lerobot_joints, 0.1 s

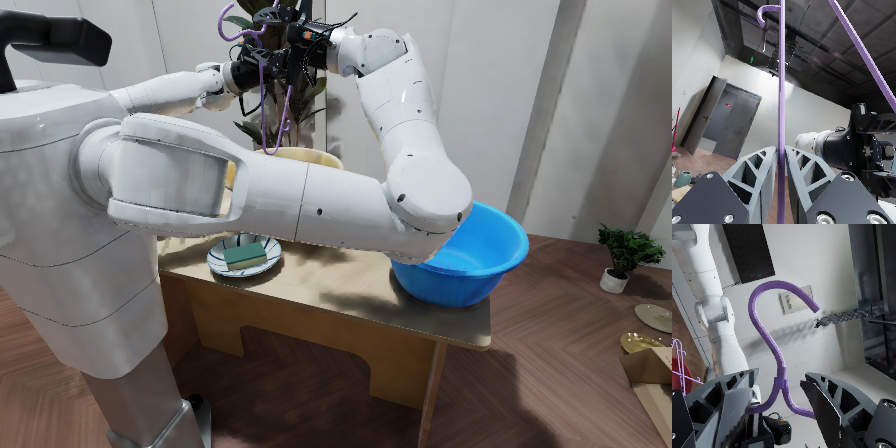R joints -30 -25 52 -103 52 -40 51, 376 -82 582, -3 99 14, 34 -12 93, 44. L joints 11 -60 -17 -70 -106 12 -51, 507 -91 533, -1 -94 33, -92 14 37, 5. Camera -286 -516 637, 79 33 -51, 38 -92 0
{"right_j1.pos": -29.6, "right_j2.pos": -25.4, "right_j3.pos": 52.4, "right_j4.pos": -102.6, "right_j5.pos": 51.7, "right_j6.pos": -39.6, "right_j7.pos": 51.2, "right_grip.pos": 55, "left_j1.pos": 10.6, "left_j2.pos": -60.3, "left_j3.pos": -16.6, "left_j4.pos": -70.3, "left_j5.pos": -105.9, "left_j6.pos": 12.4, "left_j7.pos": -50.7, "left_grip.pos": 7}

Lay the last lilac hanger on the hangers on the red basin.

{"right_j1.pos": -29.6, "right_j2.pos": -25.4, "right_j3.pos": 52.4, "right_j4.pos": -102.6, "right_j5.pos": 51.7, "right_j6.pos": -39.6, "right_j7.pos": 51.2, "right_grip.pos": 60, "left_j1.pos": 10.6, "left_j2.pos": -60.3, "left_j3.pos": -16.6, "left_j4.pos": -70.3, "left_j5.pos": -105.9, "left_j6.pos": 12.4, "left_j7.pos": -50.7, "left_grip.pos": 0}
